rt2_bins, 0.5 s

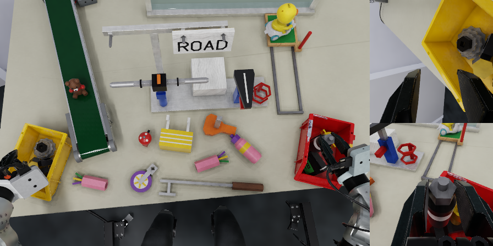R 299 -326 126, 93 27 -27, 28 -96 0, 27. L 262 394 124, 80 7 -60, -57 -24 -78, 36. Camera 138 14 821, 28 0 -96, -2 -100 0

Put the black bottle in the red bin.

0 128 128 128 129 128 128 131 128 128 128 128 128 128 140
